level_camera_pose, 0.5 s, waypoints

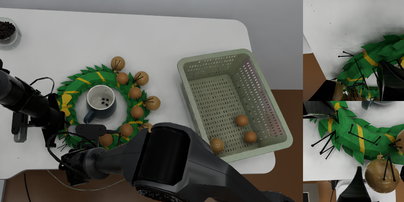R -66 809 185, -1 94 33, 100 0 1, 66. L -154 805 275, 33 93 13, -7 -12 99, 0. Camera 850, 11 90 41, 99 -12 0
R483702296499594533600500501066 L462701319533593513493488599000

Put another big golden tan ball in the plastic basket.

R482703298497594533600503501018 L460705317531594512493489599000
